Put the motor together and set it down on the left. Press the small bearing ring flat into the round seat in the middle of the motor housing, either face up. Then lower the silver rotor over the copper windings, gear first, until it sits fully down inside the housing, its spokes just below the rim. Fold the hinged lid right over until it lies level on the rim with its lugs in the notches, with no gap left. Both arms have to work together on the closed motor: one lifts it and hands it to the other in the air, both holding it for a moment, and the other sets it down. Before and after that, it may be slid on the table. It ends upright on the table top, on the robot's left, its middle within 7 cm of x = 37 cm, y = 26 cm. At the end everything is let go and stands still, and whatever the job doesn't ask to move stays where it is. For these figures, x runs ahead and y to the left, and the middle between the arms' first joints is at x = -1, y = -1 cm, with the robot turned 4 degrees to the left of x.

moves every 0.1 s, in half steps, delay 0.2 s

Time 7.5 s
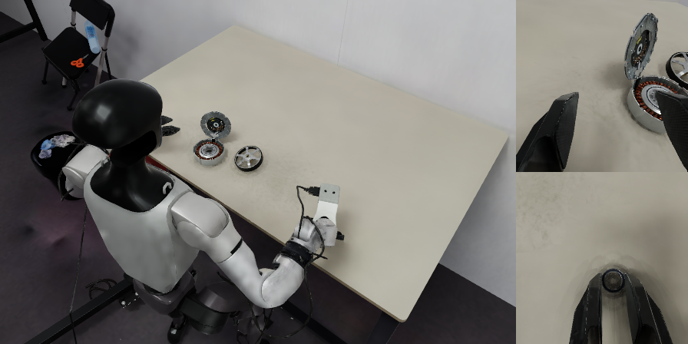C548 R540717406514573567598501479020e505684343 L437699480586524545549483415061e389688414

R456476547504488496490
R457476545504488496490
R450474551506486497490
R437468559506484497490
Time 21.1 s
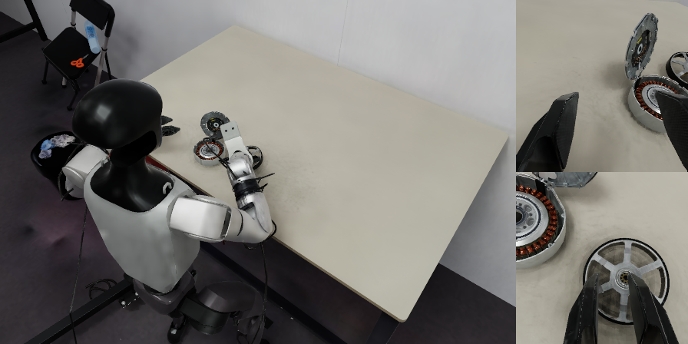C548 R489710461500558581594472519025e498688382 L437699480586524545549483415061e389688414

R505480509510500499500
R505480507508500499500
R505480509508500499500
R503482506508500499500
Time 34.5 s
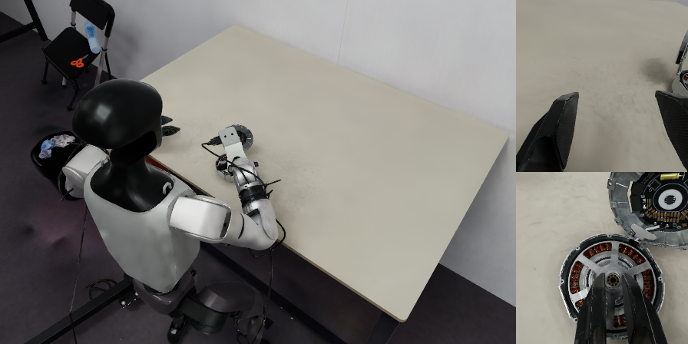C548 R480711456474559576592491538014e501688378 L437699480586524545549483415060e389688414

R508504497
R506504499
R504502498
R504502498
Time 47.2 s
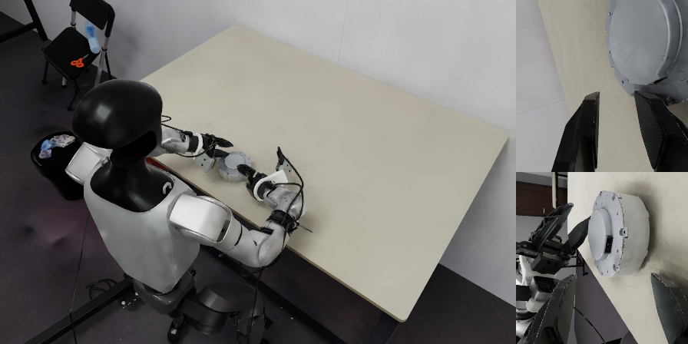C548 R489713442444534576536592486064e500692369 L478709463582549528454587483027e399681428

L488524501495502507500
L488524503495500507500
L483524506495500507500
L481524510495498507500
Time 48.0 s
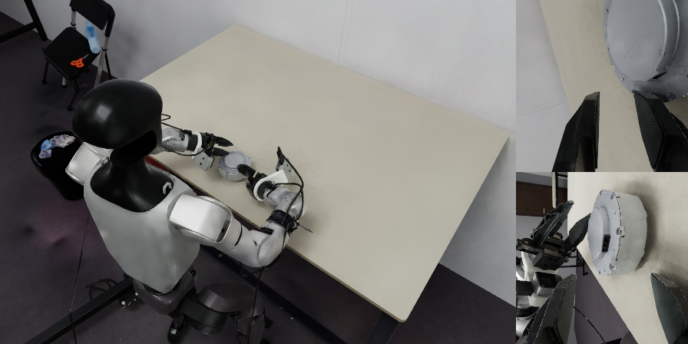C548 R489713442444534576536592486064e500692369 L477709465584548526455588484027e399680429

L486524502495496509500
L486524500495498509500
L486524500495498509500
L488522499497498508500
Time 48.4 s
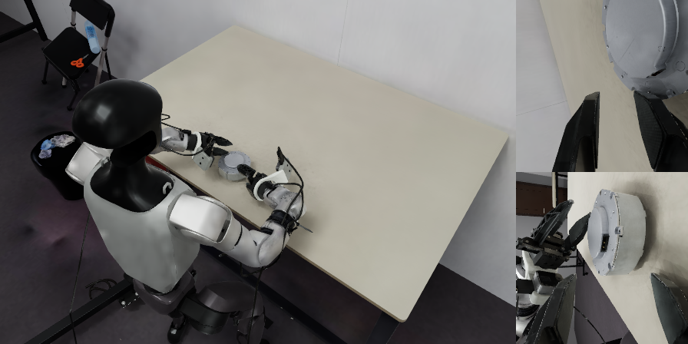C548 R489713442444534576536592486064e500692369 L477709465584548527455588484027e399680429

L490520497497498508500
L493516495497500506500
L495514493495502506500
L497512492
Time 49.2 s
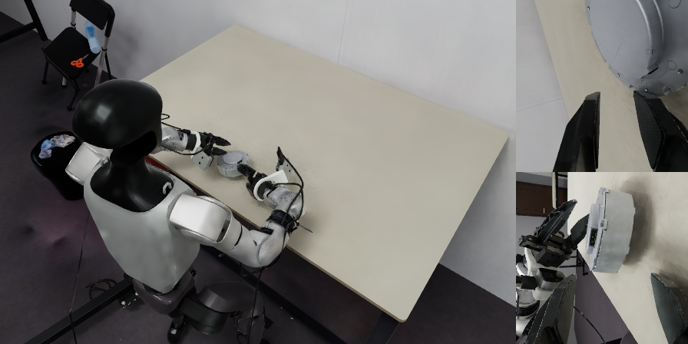C548 R489713442444534576536592486064e499692370 L476711466582550528453587483026e399680429

L499510492
L499510492
L499510490
L499510490
L499510490
R492506519495504506500 L499510492
R486512537491506509500 L499510492
R486514531491504509500 L499510492
R487514525491504509500 L499508490
R483512522491504509500 L499510490
R481508526491504509500 L499510490
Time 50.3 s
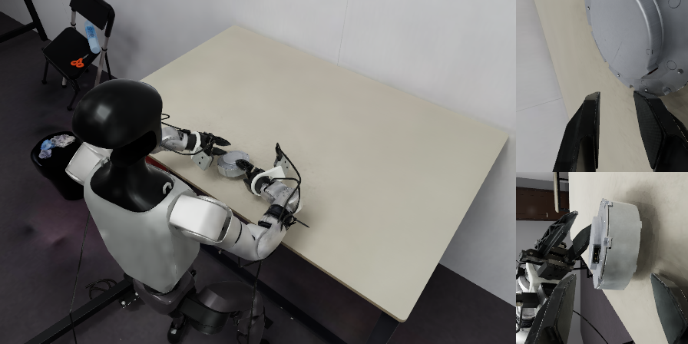C548 R487714447445533576532593482064e498692374 L476711466582550528453587483026e399680429

R488506517493502507500 L499512492
R490506513493502507500 L499510490
R490506513493502507500 L499510490
R488506513493502507500 L499510490
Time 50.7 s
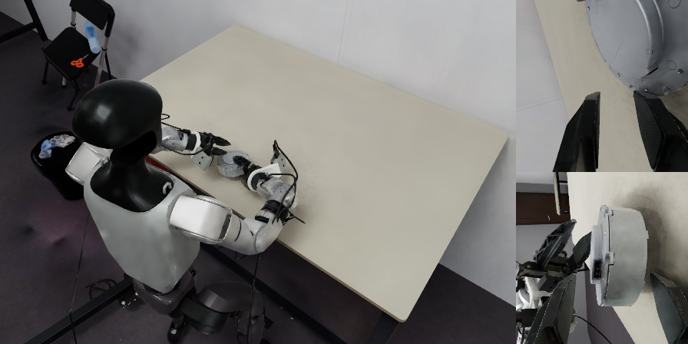C548 R485714451445534576528594479064e497691377 L476711466582550528453587483026e399680429

R488506513493502505500 L499510492
R488506513493502505500 L499510492
R488506513495502506500 L499510492
R491506507495502506500 L499510492
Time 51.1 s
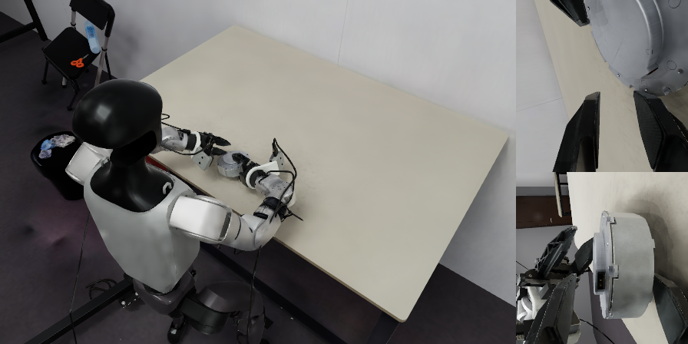C548 R483714453445534576525594476064e496691379 L476711466582550528453587483026e399680429

R494506503 L499510490
R494506499496500502460 L499510490
R494506499498498500460 L499510490
R494500499500498502469 L499510492
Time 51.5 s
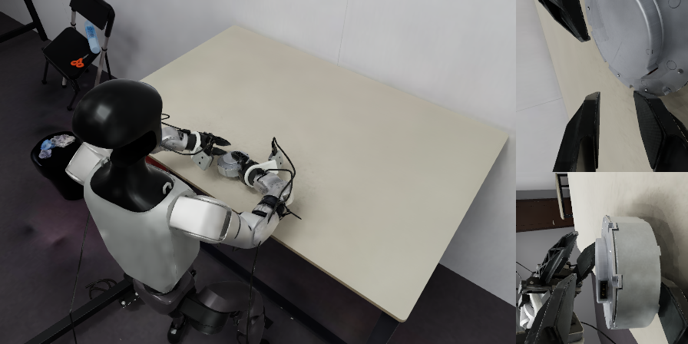C548 R483715454445535576523594474052e495691380 L476711466582550528453587483026e399679429

R492494501502498502478 L499510490
R494494501502498502478 L499508492
R496494502502498500478 L499508492
R494494501 L499508492
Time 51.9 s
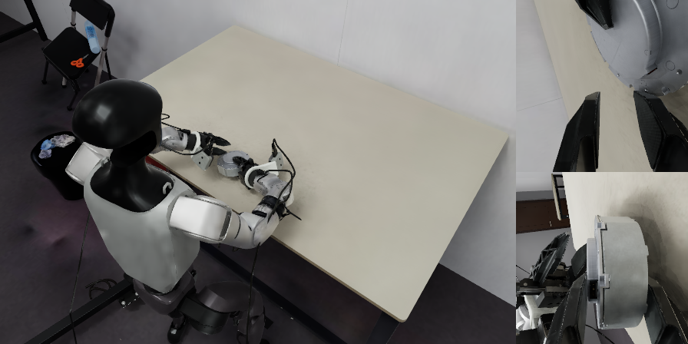C548 R483716454446536576523593473043e495691380 L476711466582550528453586482026e399679429

R496496502 L499508492
R496496502 L499510492
R496496502 L499510492
R498496502 L499508492
R498496502 L501508492
R498496502 L501508492
R498496500 L501508492
R498496500 L501506490
L501506490
L501508490
L501508490
L501508490
L501508490
L493496493498502498500
L486484496500502496500
R500488502 L470474501504502482518
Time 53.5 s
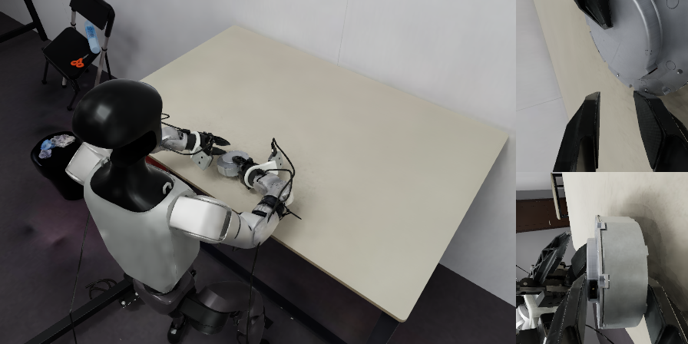C548 R483715454445536576524593473043e495691380 L475711467581551528453586482026e398679429

R508478503 L461462508510502469518
R513468495507506507490 L475438493516502451520
R518464486513510512490 L488422481520502448511
R516468480516510516490 L502428450522502450513
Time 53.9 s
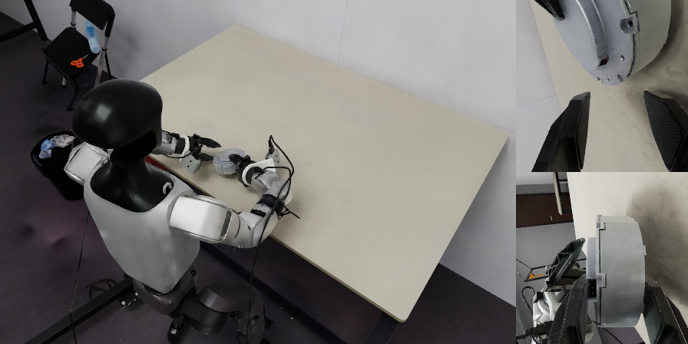C548 R481712454443533575523594475042e495691380 L467713465583548528455588482044e392679426

R516468482518510514490 L511428443521502456508
R516470484518508514490 L514432445521500460500
R513480489511506507490e487508492 L516440470518500470500
R513486491509506507490e486508496 L513448475515500474507
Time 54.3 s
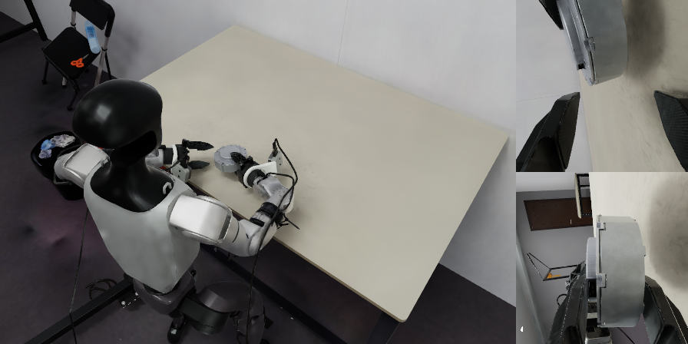C548 R482707451443521580513598484042e493694376 L464708456591529530474596487059e385680419

R513494491506506505490 L513452475513502475507
R515502490502506502490 L509456471511502475500
R511500491504506504490 L511458475511502477500
R509498493504506504490 L510460479510500479500
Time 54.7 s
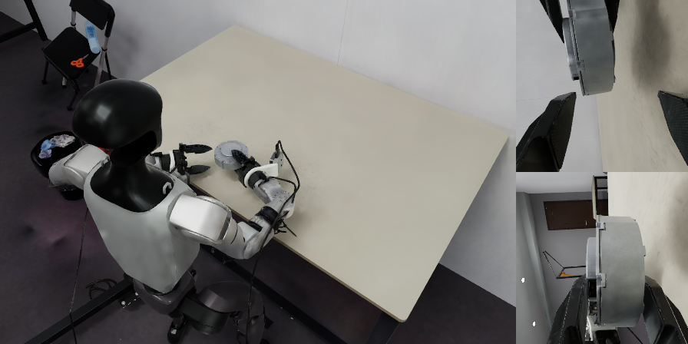C548 R482703449443512582508599491042e491695375 L465705451593519531483598491065e383682415

R507498495504504504490 L510462483510500481500
R507498495 L510464483510502483500
R507498495504504504490 L508464483508502483500
R509500495504504504490 L508464481508502483500
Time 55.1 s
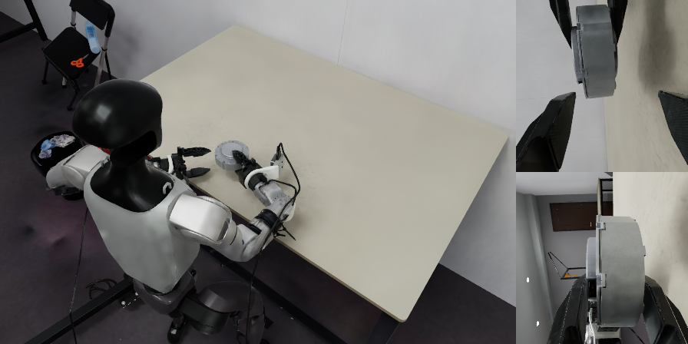C548 R483702448444508582505600494042e491696374 L465703447594513532488599494065e382683412

R508502497 L508466485508502483500
R508508499 L509468493508502485500
R508512499494504497490 L508470497506502487500
R508514499494504497490 L508472497505500489500
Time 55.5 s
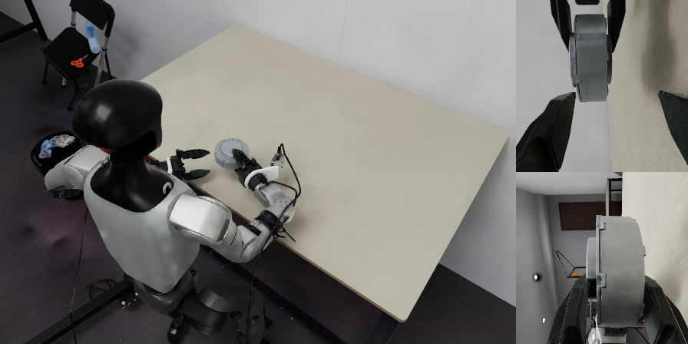C548 R483700448444503583502600497042e490696373 L465703445594510532491599495065e382683411

R508512499494504497490 L508472499505500489500
R506508499 L508472499505500489500
R504506498 L506478499503502490500
L504486500503502494500
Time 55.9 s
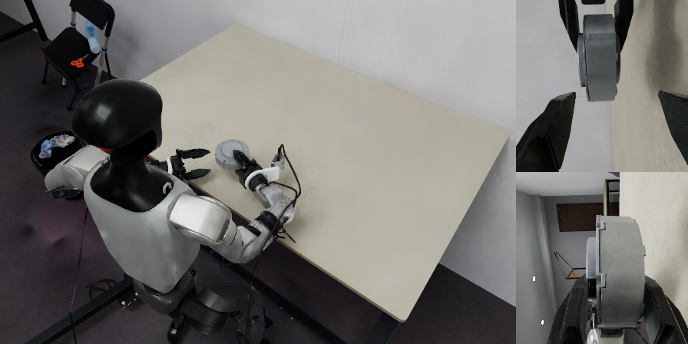C548 R483701447445505583503600495042e490696373 L465701444594507532494600496065e382683411

L502492500
L502496500
hold
hold
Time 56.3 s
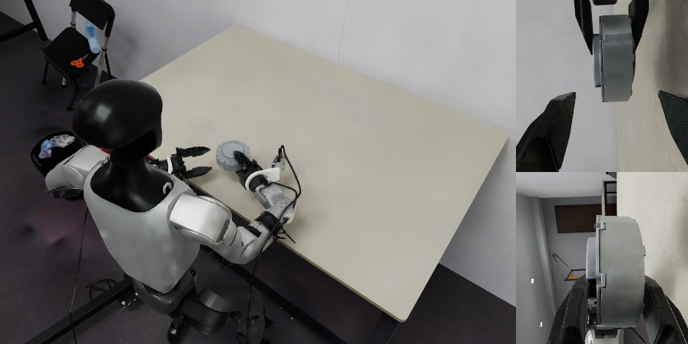C548 R483701447445506584503600495042e490696373 L466699444595505532496600497065e382683411

hold
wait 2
L520500504
L535502508
L541506511
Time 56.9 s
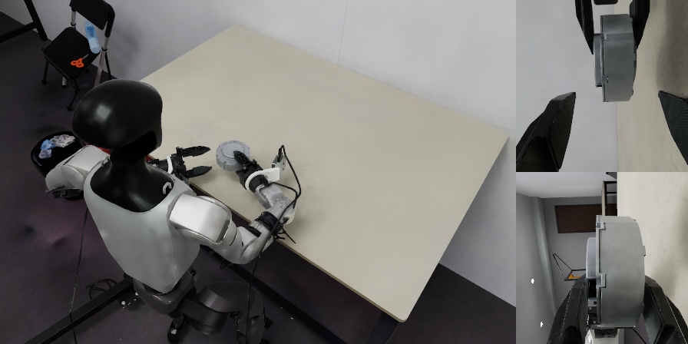C548 R484701447445506584503600495042e490696373 L467698445595504531497600498065e383684412

L525512509
L519512508
L517510508
L519508508
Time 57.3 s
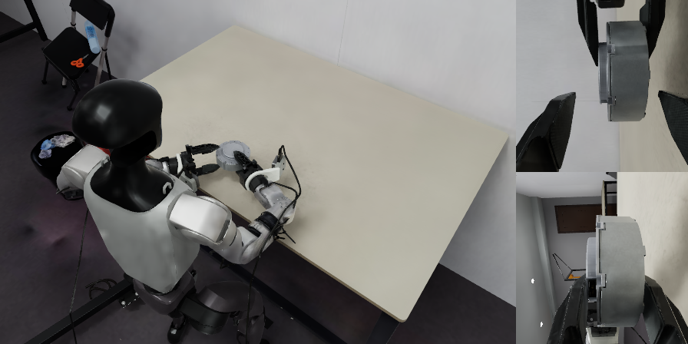C548 R484701447445506584503600495042e490696373 L473698446595503531497600498065e387687414

L517508506
L515508506
L515506506
L515506508
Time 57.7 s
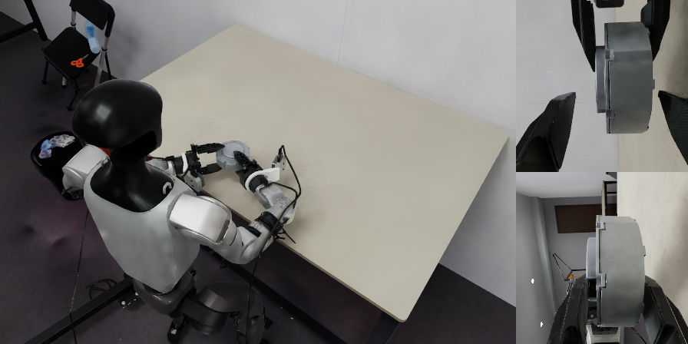C548 R484701447445506584503600495042e490696373 L476699447595504531497600497065e390688415

L511506505
L506506505
L500506502
L500504502500498500460
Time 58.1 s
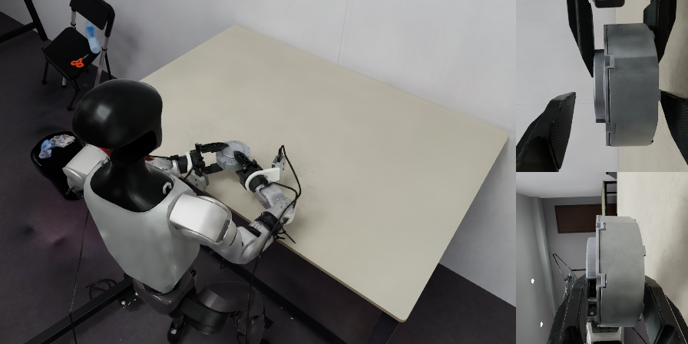C548 R484701447445506584503600495042e490696373 L478699448595504531497600497065e392689416

L500502500500498500460
L500504500500498500467
L500500500500500500479
L500500500500500500479
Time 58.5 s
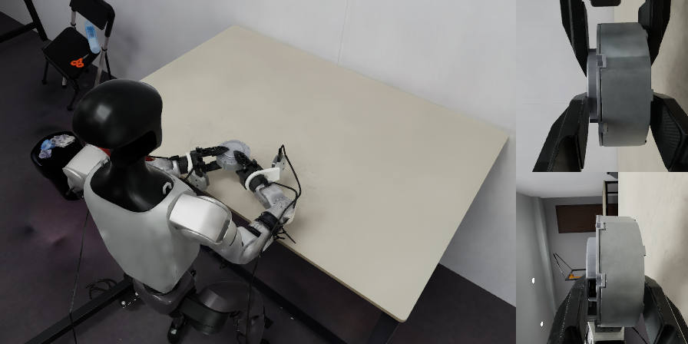C548 R484701447445505584503600495042e490696373 L478700448595505532496600497041e393689416

L500500500500500500479
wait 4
R500502500500500500522
R500502500500500500522
R500504500500500500517
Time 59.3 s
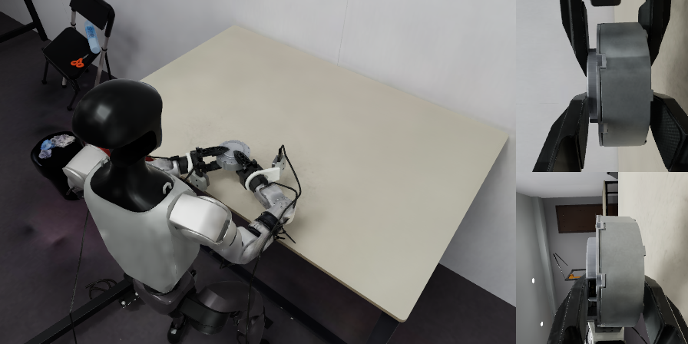C548 R484701447445505584503600496045e490696373 L478700448595505532496600497041e393689416

R502508502 L502490500
R500508500 L502488500
R500508500 L502490500
R500508498 L502490500
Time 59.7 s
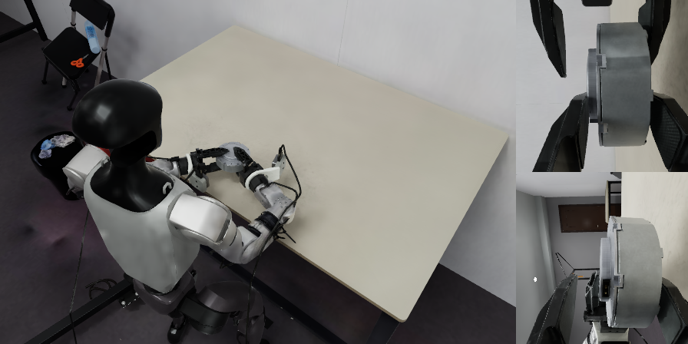C548 R484700447445504584502600497062e491696373 L478701448594507532494600496041e392689415

R515508474501500492500 L492492515
R532506449508500485500 L482494530
R529498455510498485500 L483496528
R531494459512502481500 L471502541496494504490
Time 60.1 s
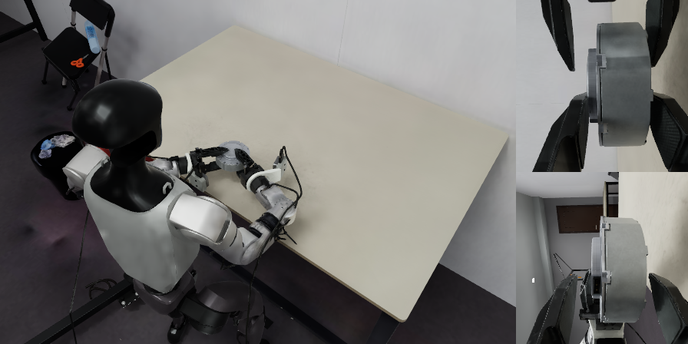C548 R485701445446505584505600497062e491696371 L477700449595505532495600497041e392688416

R535494458514508480500 L458504550495490506490
R539496456512510479500 L455506557495488507490
R539494460514510480500e518492448 L451508561493484507490
R541494460514510480500e518488446 L449510561491484509490
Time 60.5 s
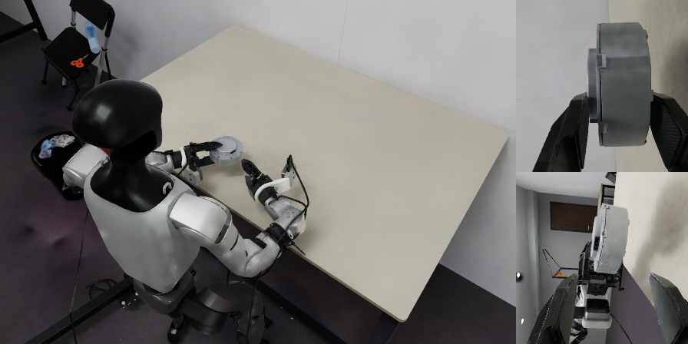C548 R491702437448506585515599502062e494696364 L472701455593509534492600496041e389685418

R543496459515512478500 L442510566493482511490
R525494477512508485500 L440512570492482513490
R515494490507504493500 L440510570493482511490
R508496497 L440508570493482511490
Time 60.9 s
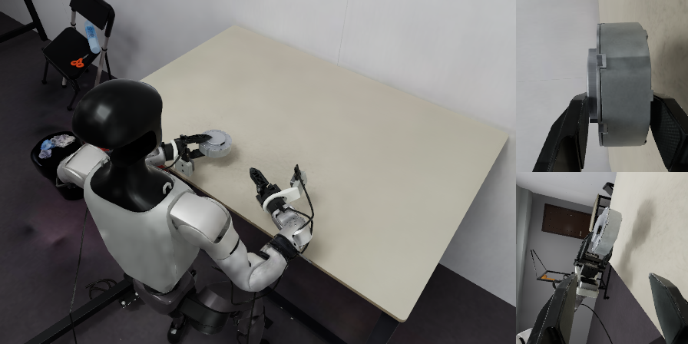C548 R498701430454505589528596509062e497695355 L462704466589517542485599491041e386682419

R506498497 L437508573493480511490
R506500499 L435508573493480511490
R506500499 L435508573493480511490
R506500499 L436510569495482509490
